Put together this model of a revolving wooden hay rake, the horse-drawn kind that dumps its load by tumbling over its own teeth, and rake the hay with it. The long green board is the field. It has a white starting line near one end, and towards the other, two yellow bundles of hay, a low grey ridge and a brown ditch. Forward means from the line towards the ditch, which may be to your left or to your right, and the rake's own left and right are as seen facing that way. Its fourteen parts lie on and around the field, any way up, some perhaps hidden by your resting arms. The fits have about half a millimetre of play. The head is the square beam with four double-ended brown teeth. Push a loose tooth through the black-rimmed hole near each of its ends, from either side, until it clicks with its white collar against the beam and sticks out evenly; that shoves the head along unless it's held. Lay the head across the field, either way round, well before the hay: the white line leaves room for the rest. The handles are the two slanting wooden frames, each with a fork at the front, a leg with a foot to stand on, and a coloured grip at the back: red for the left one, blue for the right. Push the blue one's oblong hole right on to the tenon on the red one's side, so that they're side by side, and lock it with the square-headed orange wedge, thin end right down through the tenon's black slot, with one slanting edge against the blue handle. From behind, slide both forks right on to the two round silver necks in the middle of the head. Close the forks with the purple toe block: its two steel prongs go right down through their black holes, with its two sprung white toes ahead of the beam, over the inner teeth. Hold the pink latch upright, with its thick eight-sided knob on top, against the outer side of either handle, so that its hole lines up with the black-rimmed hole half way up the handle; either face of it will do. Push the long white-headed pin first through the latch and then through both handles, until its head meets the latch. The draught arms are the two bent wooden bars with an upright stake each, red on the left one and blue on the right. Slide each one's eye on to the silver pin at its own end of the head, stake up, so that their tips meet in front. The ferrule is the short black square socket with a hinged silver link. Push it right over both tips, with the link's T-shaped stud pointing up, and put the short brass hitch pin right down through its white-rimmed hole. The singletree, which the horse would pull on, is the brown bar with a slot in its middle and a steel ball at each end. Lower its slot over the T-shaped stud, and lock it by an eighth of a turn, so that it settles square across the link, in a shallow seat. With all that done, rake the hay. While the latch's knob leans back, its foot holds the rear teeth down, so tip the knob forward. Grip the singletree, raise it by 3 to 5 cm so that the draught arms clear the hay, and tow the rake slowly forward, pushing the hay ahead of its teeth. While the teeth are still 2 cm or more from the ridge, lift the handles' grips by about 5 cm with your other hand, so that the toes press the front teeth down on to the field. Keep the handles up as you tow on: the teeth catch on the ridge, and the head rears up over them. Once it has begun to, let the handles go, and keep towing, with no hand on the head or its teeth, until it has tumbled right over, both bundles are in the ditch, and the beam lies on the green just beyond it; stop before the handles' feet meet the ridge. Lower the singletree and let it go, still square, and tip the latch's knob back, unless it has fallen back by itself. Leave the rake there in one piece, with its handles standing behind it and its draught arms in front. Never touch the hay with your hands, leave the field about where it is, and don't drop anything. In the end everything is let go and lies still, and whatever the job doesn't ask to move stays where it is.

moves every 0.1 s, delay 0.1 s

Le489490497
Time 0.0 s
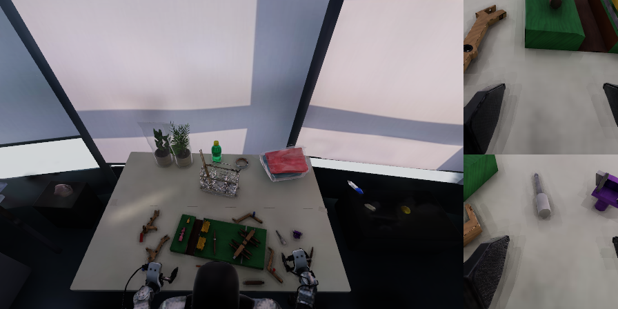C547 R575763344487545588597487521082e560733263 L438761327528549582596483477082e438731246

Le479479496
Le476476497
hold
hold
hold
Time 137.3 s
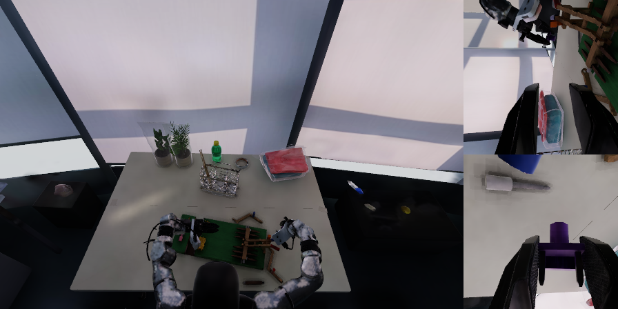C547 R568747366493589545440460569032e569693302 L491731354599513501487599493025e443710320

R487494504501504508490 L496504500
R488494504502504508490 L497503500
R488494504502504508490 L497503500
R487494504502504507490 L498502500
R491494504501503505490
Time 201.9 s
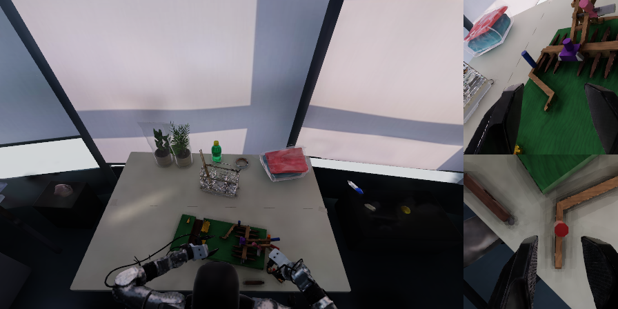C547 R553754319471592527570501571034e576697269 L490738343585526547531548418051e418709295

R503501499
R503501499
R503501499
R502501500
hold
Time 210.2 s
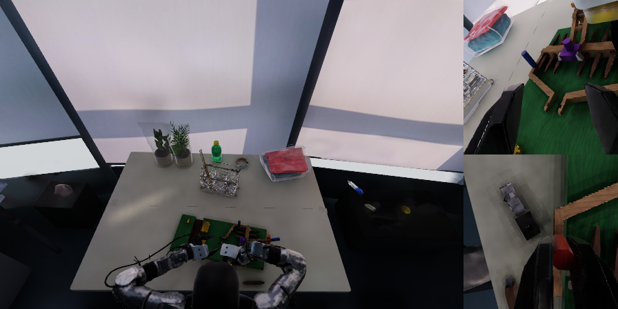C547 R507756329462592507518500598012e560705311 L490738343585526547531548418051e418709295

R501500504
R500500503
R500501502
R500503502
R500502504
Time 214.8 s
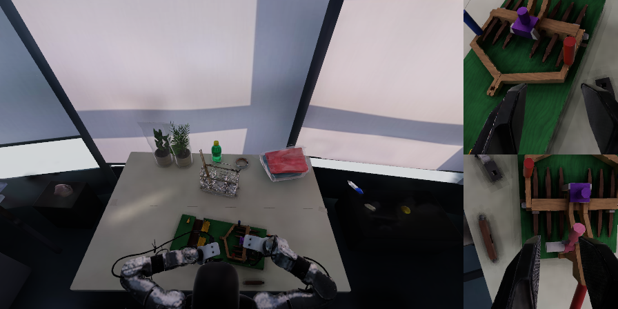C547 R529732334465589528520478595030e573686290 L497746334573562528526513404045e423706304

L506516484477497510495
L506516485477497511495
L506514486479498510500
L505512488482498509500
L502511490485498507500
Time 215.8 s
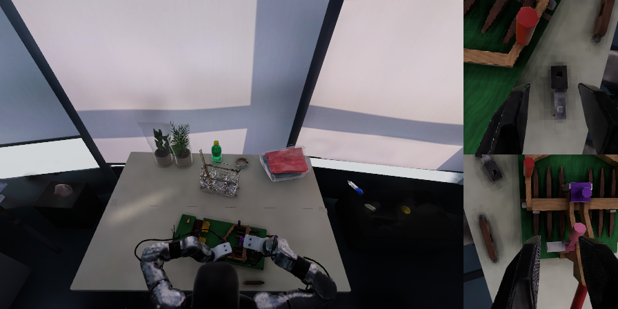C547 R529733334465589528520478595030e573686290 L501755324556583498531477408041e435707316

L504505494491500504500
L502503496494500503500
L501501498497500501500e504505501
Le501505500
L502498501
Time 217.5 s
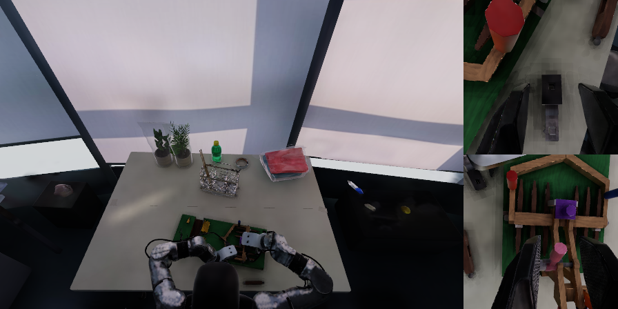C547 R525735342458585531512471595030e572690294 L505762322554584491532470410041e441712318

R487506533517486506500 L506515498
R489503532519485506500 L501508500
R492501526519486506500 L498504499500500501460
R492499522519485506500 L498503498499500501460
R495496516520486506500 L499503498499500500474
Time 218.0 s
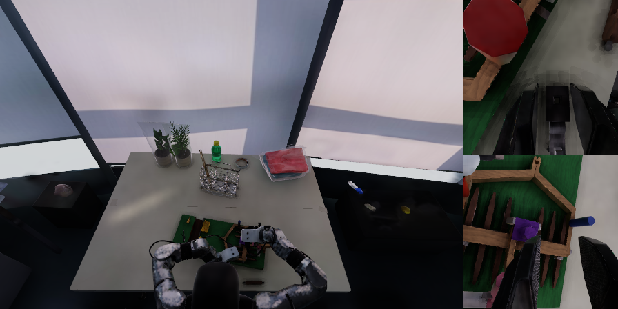C547 R521739354444572540498451587030e571697297 L507765322554584492532470410022e443715318

R495494513521486506500 L499503498499500500483
R497492509521487506500 L499502498500501500483
R496490506521487506500 L498502498500501501483
R498489503520488505500 L498487498497500499490e497499499
R497488500519489505500 L498472498495499497490e494494500
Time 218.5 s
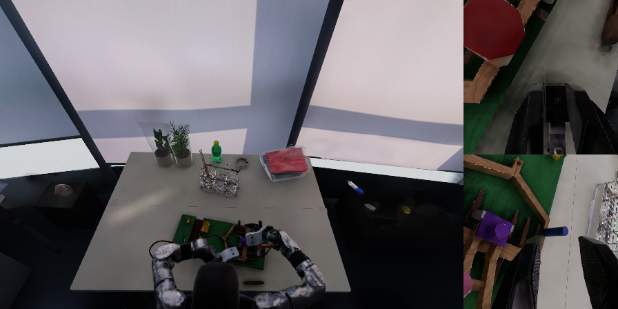C547 R521739359431555547489428568030e572702297 L507766322554584491532470410018e443715318

R498489499515491504500 L501466499494498495490
R498488497516491505500 L505465501492497489490
R499486496518490506500 L506466502488496486490
R499486492520489506500 L506465505486495483490
R499485490521488506500e500510496 L507465506486495482490
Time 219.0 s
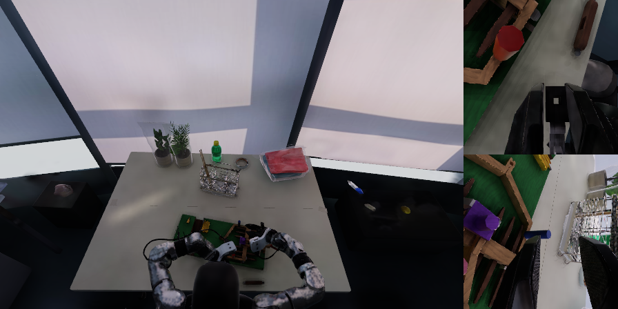C547 R522736358423540549485413547030e572704295 L507755322562577484532456416018e440712318

R500486487521488506500e500510496 L508466511486494481490
R501485487521487506500 L509468514486493481490e499507497
R502486485521487505500 L510472518487491482490e502510498
R501489483520487505500 L509475521488490483490
R501493482520486505500 L509477524489490483490
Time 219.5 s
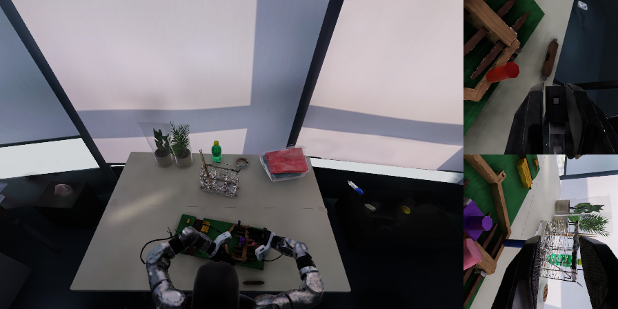C547 R522733353412520543486402517030e571709294 L509744326580555476527432432018e438714316

R501494482520486506500 L510479524488490483490
R501498482518485505500 L509481525488489483490
R502501482518485505500 L508483525488489483490e510513500
R500503483517485505500 L508482525488489482490e512515499
R500503485518485505500 L507482525489489483490
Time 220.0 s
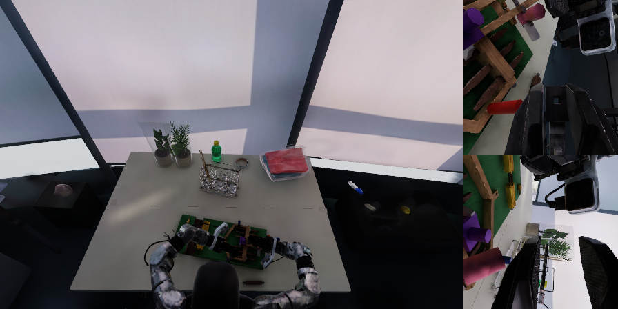C547 R522733345404503527494401488030e570712295 L513739335593532481519415450018e441717316

R500501491513490503500 L503486519493492489490
R499500496507494501500 L503488515494494489490
R499500499502498500500 L504487513493494488490
R498499500 L505487514493494488490
R498498500 L503488510495495491490e509508499
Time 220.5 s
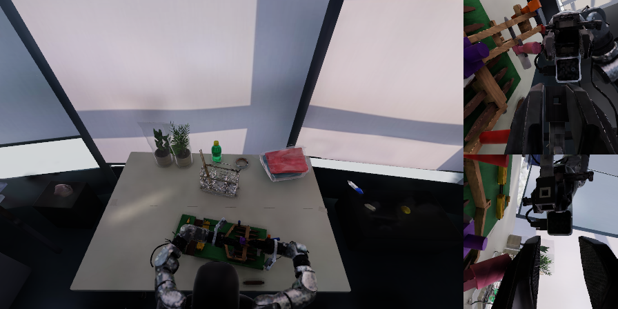C547 R523733342401496517500403475030e568714297 L515736342598516489511408464018e445721316

R498498500 L504488509496496492490e509509499
R498499499 L503489508497496493490
R499499499 L503490510496495493490
L503490509495496492490
L504488508495496492490
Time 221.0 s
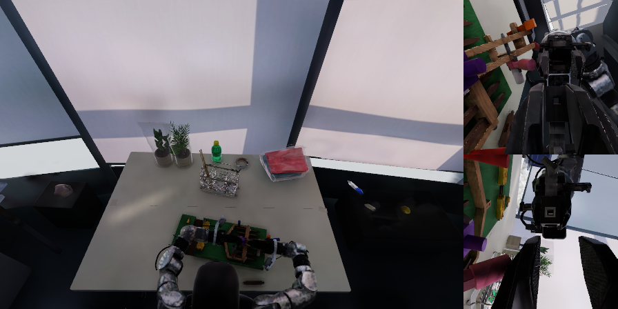C547 R522733342401497516499403474030e569714297 L516734345600507494505404472018e448724315

L503489506497497494490
L503489503500499495490
L502492502501500496490
L502492501501500497490
L502494500
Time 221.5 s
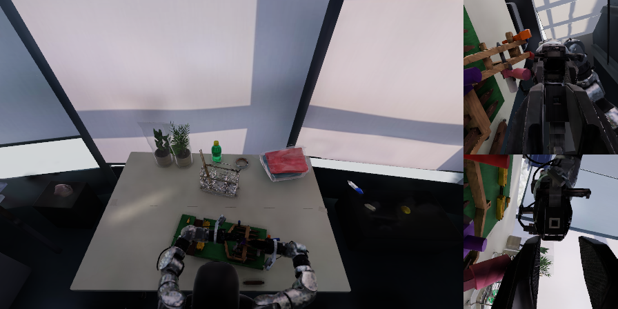C547 R522733342401497516499403474030e569714297 L517733347600502497501403476018e449725315

L502494500
L501492500501501497490
L501495500
L501498500
hold
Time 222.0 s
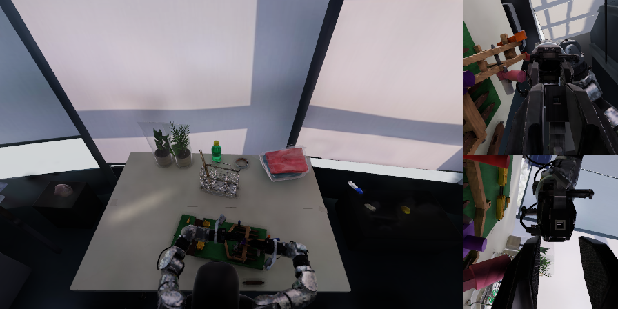C547 R522733342401497516499403475030e569714297 L517732347600500497499403475018e449724315

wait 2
R490485501
R480470502499501501500
R482471501
R491482500
R496490499501499503500
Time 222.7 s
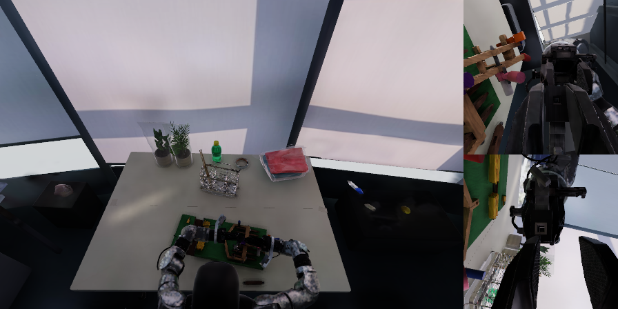C547 R518728343402500518496403476030e570712296 L517731347600500497499403474018e449724315

R496491499502499504500
R496492499502499504500
R496492499501499504500
R496493499501499504500
R497493499501499503500 L501502500
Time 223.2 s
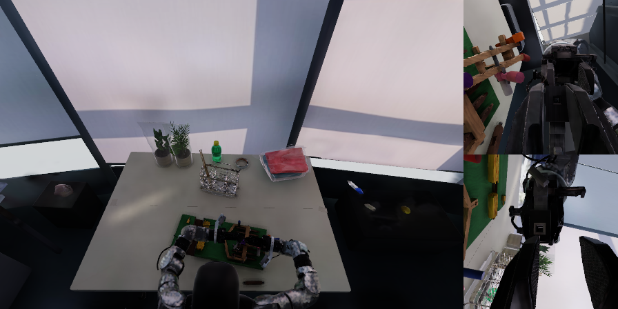C547 R518728343402500519496403476031e570712295 L517731347600499497499403474018e449724315

R497493499501498503500 L501502500
R497494498501498503500 L501502499
R497494499501499503500 L501503499
R497495499501499503500 L501503499
R497495499501499503500 L501503499
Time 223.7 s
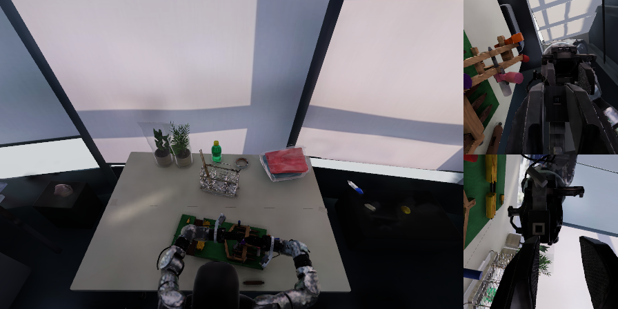C547 R518727343402499519496403476031e570712295 L517731348600499497498403474018e449724316

R497495499501498503500 L501503499
R497495499501498503500 L501503499
R495502499 L501503499
R494508499501498501500 L501503499
R493511499 L501503499
R494513498 L502502499
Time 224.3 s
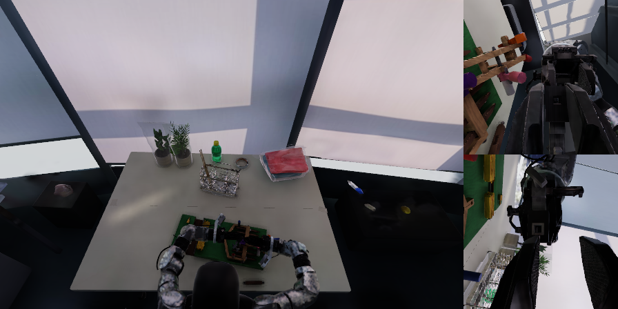C547 R518728343402497519498403475031e569713296 L516731348600501498500403474018e448724316

R494513498 L502500498
R492511498 L503499498
R490509497499498498500 L504497497
R488507498499498498500 L504496497
R486506497 L505494496500502497490
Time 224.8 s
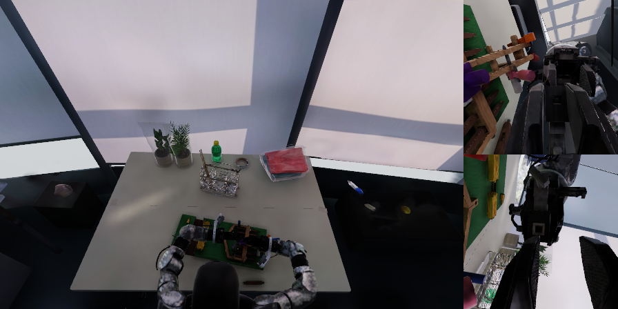C547 R517730344402497519497404474031e568714296 L515734349600504499504403475018e448724315

R487504497498497501500 L506492495500502496490
R494500500 L505495494499503498490
R497499502 L505496493499503498490
R498498502501501501469 L504497493499503498490
R498498502501501500469 L504497493499503498490
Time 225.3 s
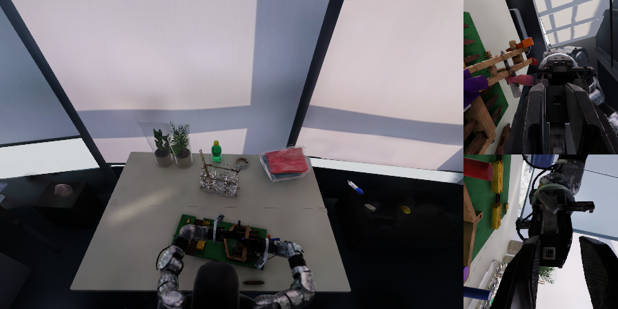C547 R513733342401499516497403477025e568716297 L516732350600502501502404473018e448724315

R498496502502500501482 L504499493499503499490
R499500503 L504498492498503498490
R500500503 L504499492498503498490
R500501503 L504498493498503498490
R500501503 L504498493499503499490
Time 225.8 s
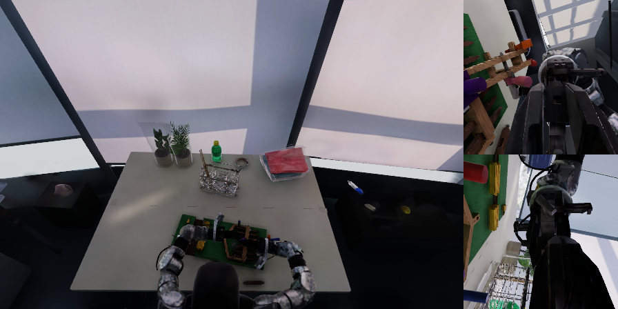C547 R513732342401497515499403477000e568716297 L516732350600502501502404473018e448724315

R500501504 L504499493499503499490
R500500504 L504498493499503499490
R500500504 L504498493499503498490
R500500503 L504498493499503498490
R499500503 L504498492499503498490
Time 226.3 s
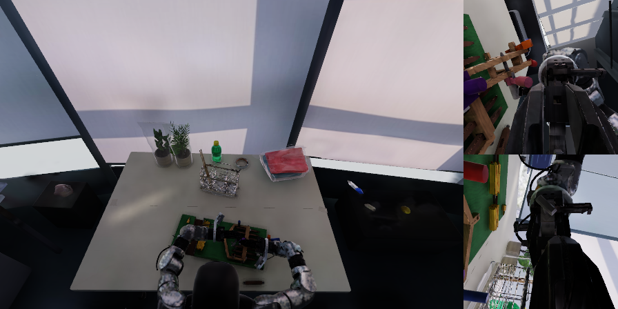C547 R513732342401497515499403477000e568716297 L516732350600502501503404473018e448724315

R499500503 L504498492499503498490
R499500503 L504498492499504499490
R500500503 L504498492498504499490
R500500503 L503498493498504499490
R500500503 L504498493499504498490
R500500503502501499536 L504498493499503498490
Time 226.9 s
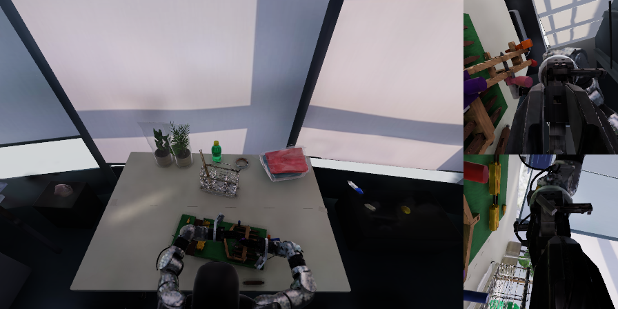C547 R513732342401497515499403477000e568716297 L516732350600502501502404474018e448724315

R500501504501501499536 L504499493499503499490
R500502504501502498527 L504497493499503499490
R500501504501502499508 L504496492499504498490
R500500504 L503497493499503498490
R500499503 L503497493499503498490
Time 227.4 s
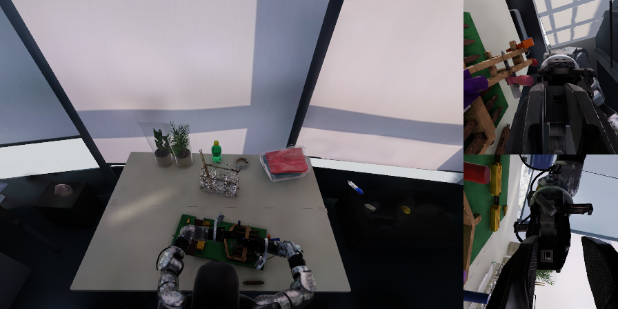C547 R513732342401498515498403478034e568716297 L516733350600503501503404474018e448724315

R501499503 L503496493499503498490
R509487502502502501500 L503497493499503498490
R517475501502502502500 L503497493499503498490
R516477502502502502500 L502498494499503499490
R507485501502501502500 L500501497
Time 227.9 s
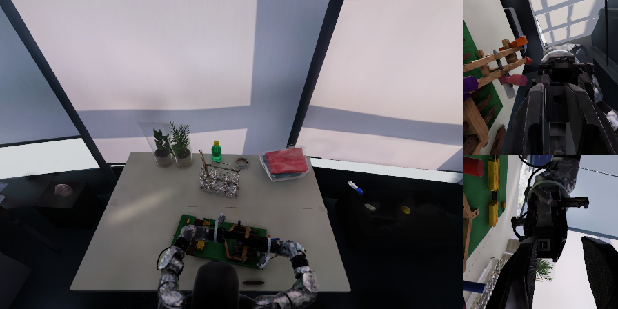C547 R516729342401499516498403477035e569714296 L517731348600500499500403474018e449724315

R501492502 L500502499
R501493503 L500502500
R501494503 L499502500
R502494503 L500502500
R501495503 L500503500
R501495502 L500503500
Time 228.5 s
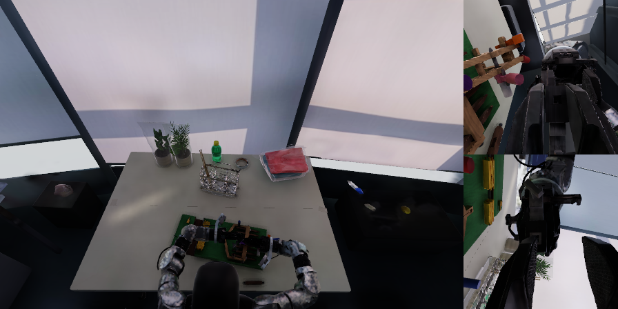C547 R517727342401498516498403477035e570712295 L517731348600499498499403474018e449724316

R501496502 L500503499
R501498502 L500503499
R501499502 L500503499
R501499501 L500503499
R508509501 L500494499
R513518501501499500500 L500487499500499500490
R515525500 L500482499
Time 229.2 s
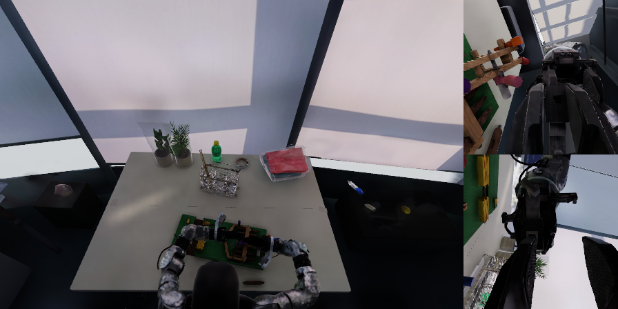C547 R518725343402494517501404473036e570712295 L517730348600501497501403474018e449724316

R511531495497497495500 L500476503501498495490
R507527493495498495500 L498487507502495496490e505509496
R502519494495498495500 L498497507502494497490e506514492
R499514494495498496500 L497503508503492498490
R499514493494498496500 L495504509503492499490
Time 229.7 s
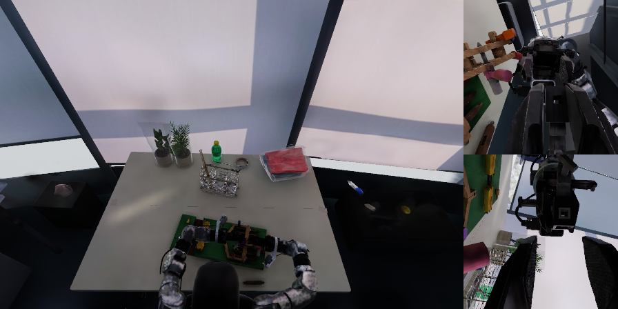C547 R522729344402492517502405470036e569713297 L518728346600501498500403476018e450727314

R499514493494498496500 L497502508503493498490
R499514493494498496500 L498502507502494498490
R499512494495498497500 L499503507502494498490
R499508496497499498500 L499502506502495498490
R499504498 L498499507502496498490
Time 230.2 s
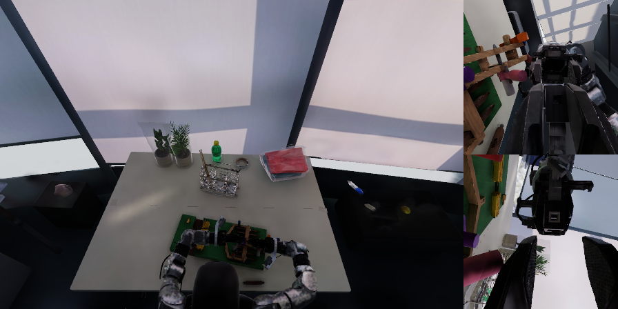C547 R522732343401495516500404473036e569714297 L517732346600501503502403475018e450730311

R500502499 L498497506502497498490e504504498
L498496505502497499490e504504498
L497496506501496499490
L496497507501497499490
L498496506501497498490
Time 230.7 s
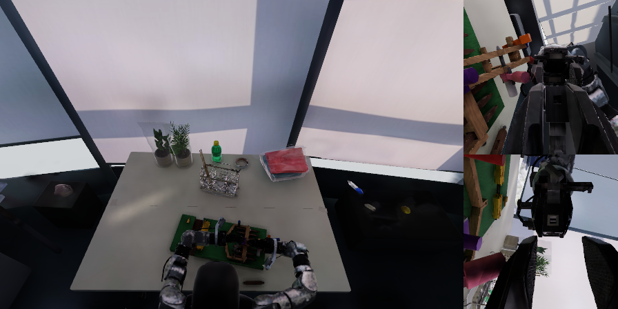C547 R522732342401496516500404473035e568714297 L517733346600502505503404474018e451732310

L499496504
L500498503
L500498501
hold
hold
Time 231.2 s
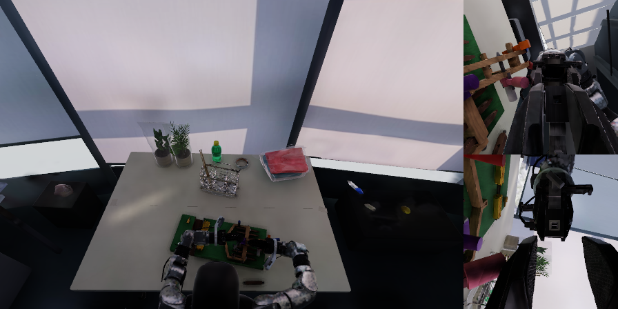C547 R522732342401496516500404473035e569714297 L517732348600501507502404473018e451732310

hold
hold
hold
R490485502500499500500
R481469503500498500500
R482470502501497502500
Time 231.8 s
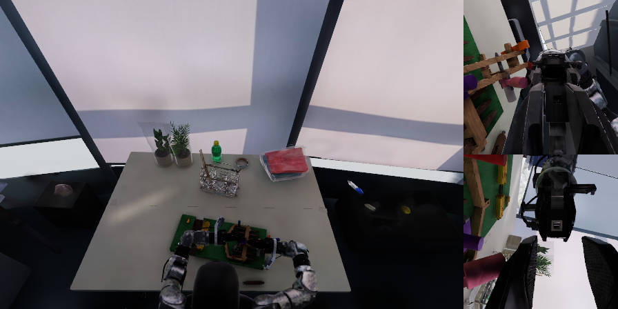C547 R521732343401499516497403475035e569713297 L517731348600500507502404473018e451732310

R490477502502498504500
R497488502502499503500
R498490502503499503500
R498490502503500503500
R498490502503500503500
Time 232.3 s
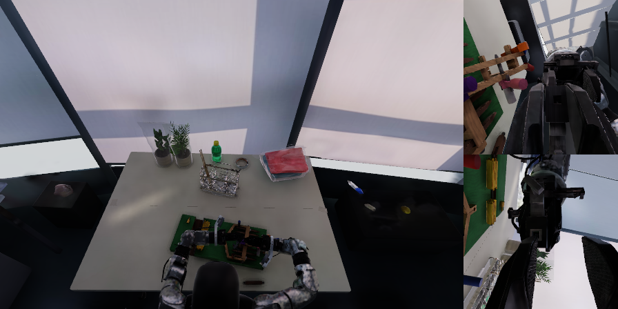C547 R518728342401499514498403477035e569712297 L517731348600500508502404473018e451732310

R498491502503500503500
R499493502502500502500 L500502499
R499494502 L500502499
R499495501 L500503498
R500496501 L501504498
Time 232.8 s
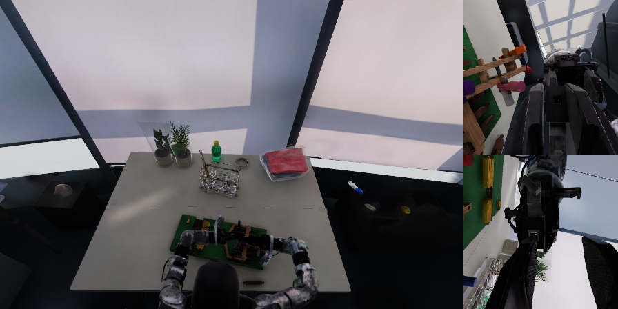C547 R517726343401498514498403476035e569712297 L517730349600498509500404472018e451732310

R500497501 L501504498
R500498501 L501504498
R500498501 L501504498
R499505501501499500495 L501504498
R498511502501499500495 L501504498
R497517502 L501505498
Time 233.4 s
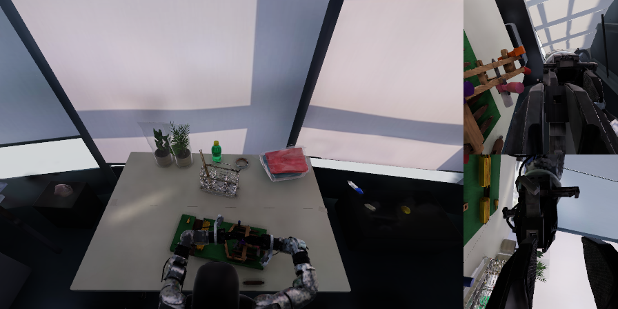C547 R517726343401496514500403475033e569712298 L517730349600497509500404472018e451732310

R498518501500499497500 L501504497
R498518500499499496500 L502503496
R496516500498499495500 L503501496
R493513500498500496500 L503499495
R491512500498500495500 L503498495500503499490
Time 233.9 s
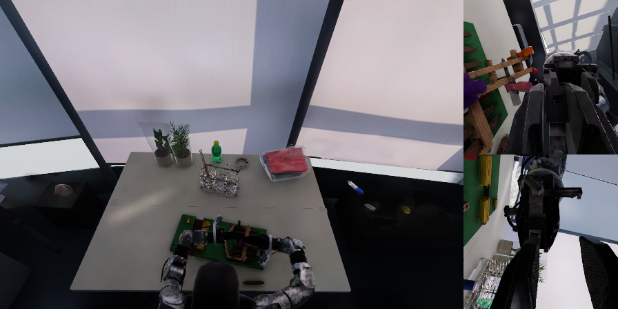C547 R516729344401494513502404473031e567714299 L516732350599501511504404473018e450732310

R489511499498499496500 L504497494500503498490
R490509498498499498500 L506496493500504497490
R492508497498498498500 L507494492500504497490
R493507496 L508494492500505497490
R494508496498498499469 L508494491500505497490
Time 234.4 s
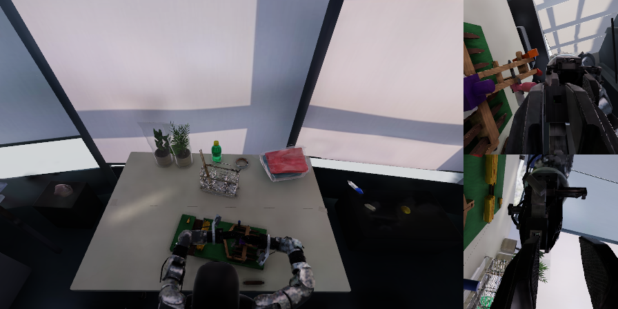C547 R515730345401497514499404473031e567714299 L514733351599503513506404473018e450731310

R494507496498498499469 L508494491500505497490
R494505495498498500482 L508497492500504499490
R493511497498498497500 L506507494500503504490
R494512497497499497500 L506506492499504502490
R495513497497499497500 L506505492499504502490
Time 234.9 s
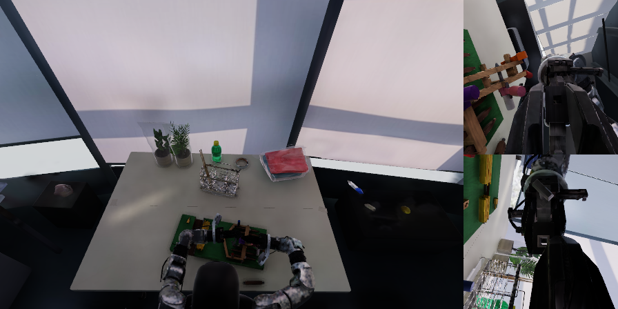C547 R515728345401495513501404472000e567714299 L515730351599497512501404472018e450731310

R495513497497499497500 L506505491499504502490
R495513497497499497500 L506503492499503501490
R498513497497499496500 L503498498
R499513497497499496500 L502498497
R499513497497499496500 L502498497
